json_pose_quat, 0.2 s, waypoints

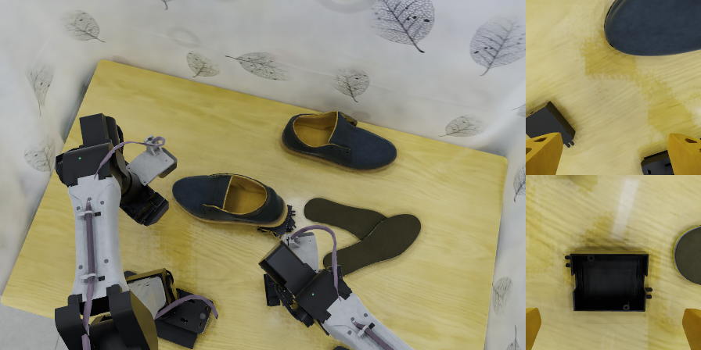R 126 -26 62, 19 8 -98, 44 -90 1, 92. L 175 319 131, 10 -8 -99, -38 -92 3, 68. Camera 29 23 1051, 27 9 -96, 32 -95 0
{"right": {"position": [0.126, -0.026, 0.062], "rotation": [0.018, -0.969, -0.223, -0.101], "gripper": 0.092}, "left": {"position": [0.175, 0.319, 0.131], "rotation": [0.028, 0.979, -0.192, 0.056], "gripper": 0.068}}

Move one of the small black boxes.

{"right": {"position": [0.126, -0.027, 0.061], "rotation": [0.022, -0.968, -0.225, -0.105], "gripper": 0.093}, "left": {"position": [0.158, 0.366, 0.113], "rotation": [0.011, 0.993, -0.090, 0.075], "gripper": 0.080}}
